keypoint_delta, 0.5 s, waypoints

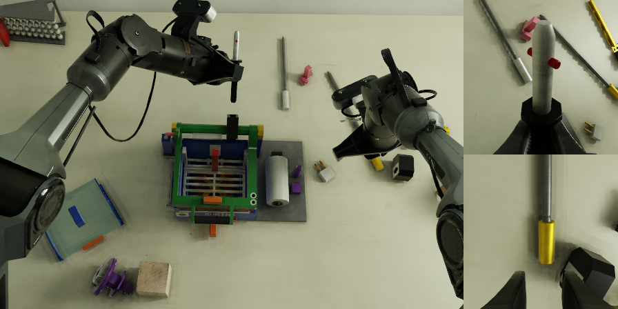R 292 768 369, 24 97 9, 90 -26 34, 24. L 24 676 465, 69 67 25, 69 -52 -51, 14. Camera 849, 3 91 42, 100 -4 0

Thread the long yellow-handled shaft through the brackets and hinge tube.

R505506502498501495506498497 L500500500491506507510492493
